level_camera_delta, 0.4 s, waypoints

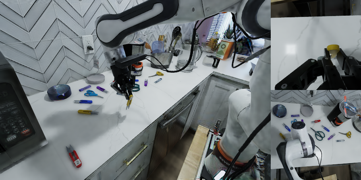R -11 356 506, 35 90 -26, -70 6 -71, 20. Camera 478, 3 53 85, 100 -5 0

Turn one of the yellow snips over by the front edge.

R586503521456500463480
